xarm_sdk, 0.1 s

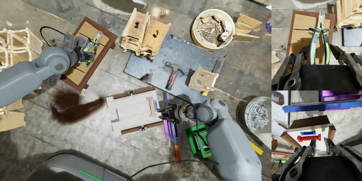R 431 -172 158, -30 45 -84, -84 -54 1, 27. L 583 294 180, 45 4 -89, 0 -100 -4, 64. Camera 423 -39 1003, 8 4 -100, 41 -91 0
right.set_servo_cartesian([431.1, -172.1, 157.5, 179.5, 32.8, -57.6])
right.set_gripper_position(228)
left.set_servo_cartesian([582.7, 293.9, 179.9, -177.4, -26.8, -1.1])
left.set_gripper_position(539)

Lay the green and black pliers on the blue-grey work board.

right.set_servo_cartesian([431.1, -172.2, 157.5, 179.5, 32.8, -57.5])
right.set_gripper_position(232)
left.set_servo_cartesian([558.4, 262.1, 188.9, -175.2, -26.3, -15.5])
left.set_gripper_position(197)
